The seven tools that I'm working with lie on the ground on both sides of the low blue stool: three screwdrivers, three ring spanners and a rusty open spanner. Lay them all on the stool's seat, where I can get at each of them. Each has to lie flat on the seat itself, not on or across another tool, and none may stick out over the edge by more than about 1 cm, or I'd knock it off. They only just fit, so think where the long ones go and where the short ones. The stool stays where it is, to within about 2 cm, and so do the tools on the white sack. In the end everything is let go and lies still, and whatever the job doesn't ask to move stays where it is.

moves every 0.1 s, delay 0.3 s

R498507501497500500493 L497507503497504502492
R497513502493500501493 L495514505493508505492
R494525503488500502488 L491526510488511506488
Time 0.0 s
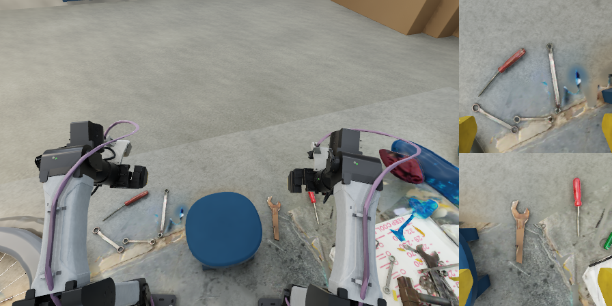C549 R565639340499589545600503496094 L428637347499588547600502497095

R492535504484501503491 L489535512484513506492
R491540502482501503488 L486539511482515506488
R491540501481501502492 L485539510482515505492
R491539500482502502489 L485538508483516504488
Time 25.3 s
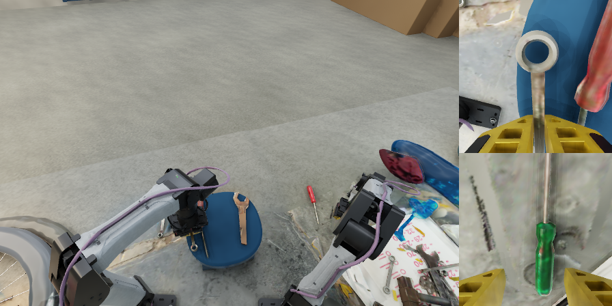C549 R618706342500600502586501450044 L475672318497600496596504529007

R502516495 L503499501503502498493
R502515495497500501500 L503499501503502498493
R501514495497500501500 L503499501503502498493
R501514494497500502500 L503499500503502498493
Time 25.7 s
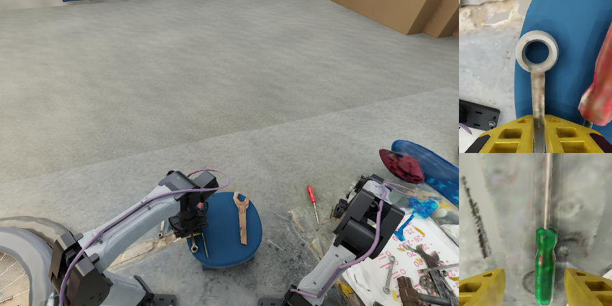C549 R618708342501600502586501449044 L475674318497600496596504529007

R500514494497500502500 L503499501503502498493
R500512495497500502500 L503498501503501498493
R500507497 L502498500
R501502499 L500498500
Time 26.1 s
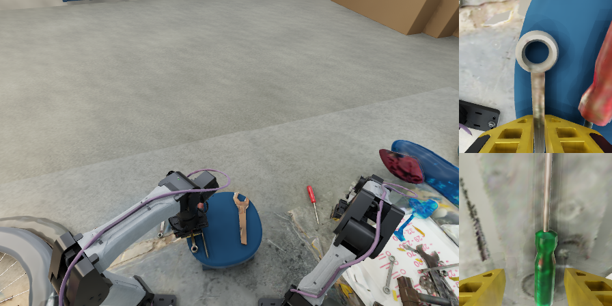C549 R618710342500600502586501449044 L475674318497600496596503528007

L499498499
hold
hold
hold
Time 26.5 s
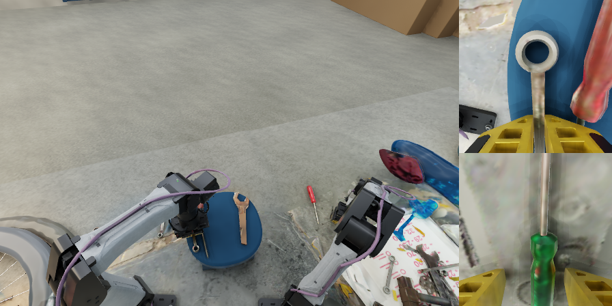C549 R618712341499600500586501449044 L476674319499600499596501528007

R501499500500500500460 L499500499499500500514
R500499501500500500460 L499500499499500500507
R500499501500500500477
R500499501501500500484
R500499501501500500484
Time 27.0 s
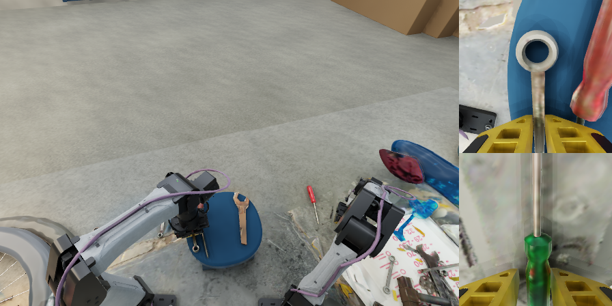C549 R619712340499600499586500449016 L476674319499600499596501528017

R500499501500500500484
hold
R500491501 L500492499
R500483501 L500483500
R492468499500499500490 L494470501501499499500
R483455497501497500490 L489462503
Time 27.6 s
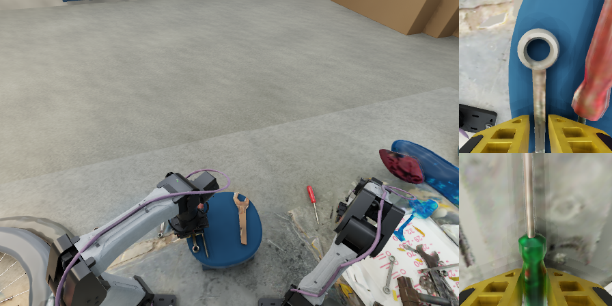C549 R619712340499600499586500449016 L476674318499600498596501528014

R473450493501496499490 L478474502500496500505
R466448495502494498490 L471487501499495501505
R463456494501493499490 L469498499498495502500
R459466490499494501490 L470504500498496502505
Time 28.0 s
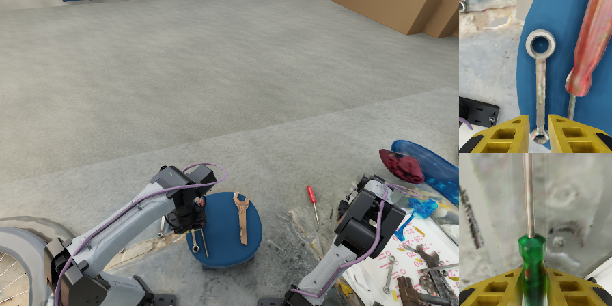C549 R617706340498600498586500450016 L475666319501600500596499529015

R459471487498495502490 L470508501499496501505
R460471487498495502490 L472509502499496501500
R461468488499495501490 L473509503500496500505
R460467487500496500490 L474509506501496500505
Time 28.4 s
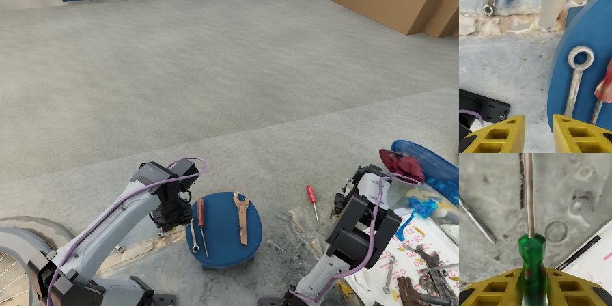C549 R608693339501600500590500457016 L465664320500600499593500537022

R461469486500496501490 L475510507501496500500
R460469486499496501490 L476511508501497500500
R460470486499496501490 L475512509502497500500
R462471487499497501490 L476512509502497500500
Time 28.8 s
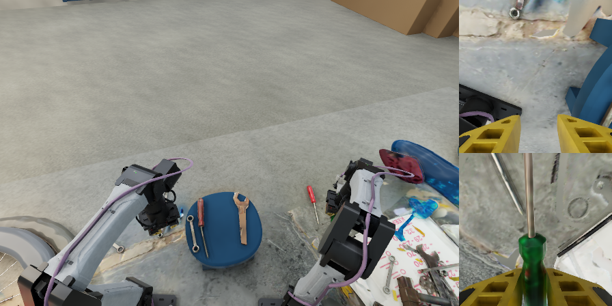C549 R597683337501600500593500463016 L455666319499600497589502545027

R461470487500496500490 L473514509503496500509
R461469487500496500490 L469516510503495500509
R471475490 L476513509503497500500
R471477490501497500490 L475514511503497500500
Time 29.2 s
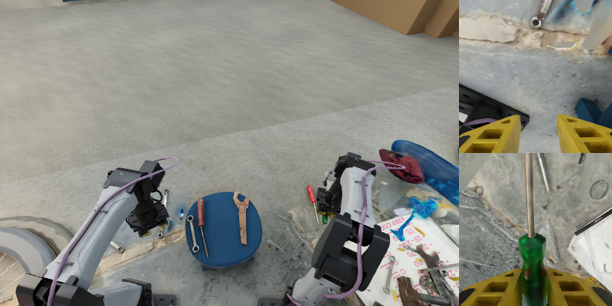C549 R586675335500600499595500470016 L446670320500600496586502551030

R468479489501497500490 L471515512503497500500
R460479489502494500490 L464519512503494500506
R457478488503494499490 L461521512503494501506
R457481487503495500490 L462522513502495501500
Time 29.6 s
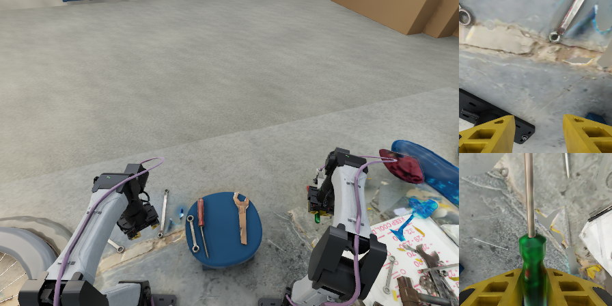C549 R576669333500600498597500476016 L438674321501600496582502558036

R457485486502496500490 L461523514502495501500
R458490486501496500490 L460522514502494501500
R458493486501496500490 L459523513502494501500
R458495485501496501490 L459523513502494501500
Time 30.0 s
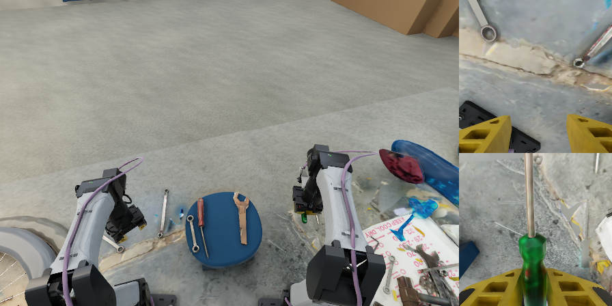C549 R563664330500600500599500487016 L425680321501600497574501567042

R459497484501497501490 L458523513502494501500
R459497485501497501490 L458523513502494502500
R459497485501497501490 L458523513503494502500
R459498486500497501490 L458523513503493502500
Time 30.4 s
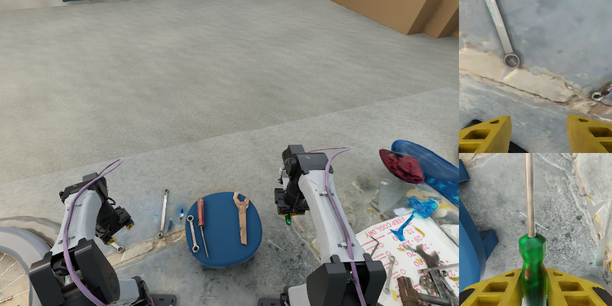C549 R547661327500600501600500498016 L411687323503600496566501575042

R461499486500497501490 L457524514503493503500
R474499490 L468516513503496503500
R480506493499502500490 L473517514504496503500
R484512495499503499490 L477518513504495504500
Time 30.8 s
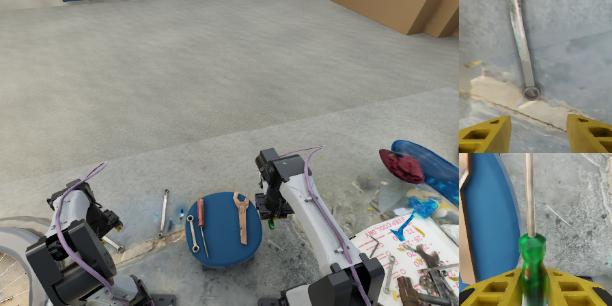C549 R535661324500600501600500507016 L402694324504600496559501581042

R486513496 L480517511503495503500
R492517498 L486520509502496502500
R497517500501503500490 L491521506502498502500
R499518501 L494522504
